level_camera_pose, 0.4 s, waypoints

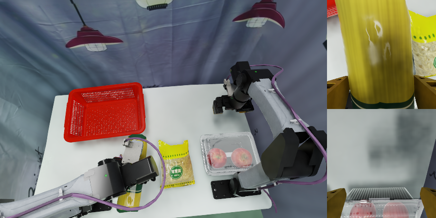R 275 678 300, 0 100 0, 100 0 5, 92. L -117 651 71, 2 94 33, 99 3 -14, 77. Camera 803, -1 91 42, 100 1 0
R569669325500600500600500505092 L471663268502594533599503486077

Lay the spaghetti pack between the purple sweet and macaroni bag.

R569669325501600500600499505092 L473675265496593537600502505037
